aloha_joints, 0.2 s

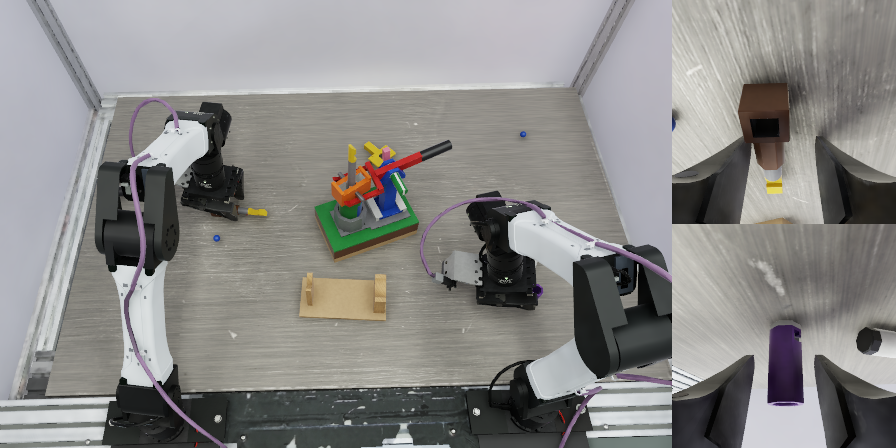R joints 12 86 45 -54 14 -68, 203 -335 37, -3 -25 -97, 99 -16 1, 45. L joints -9 128 100 -60 -6 -88, 426 225 14, 4 9 -99, 98 -18 2, 47. Camera -182 16 959, 51 -1 -86, -3 -100 -1
[-0.149, 2.237, 1.738, -1.040, -0.102, -1.538, 0.53, 0.214, 1.502, 0.780, -0.936, 0.245, -1.178, 0.51]

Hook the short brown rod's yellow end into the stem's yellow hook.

[-0.156, 2.227, 1.719, -0.977, -0.100, -1.528, 0.53, 0.199, 1.500, 0.771, -0.929, 0.249, -1.197, 0.51]
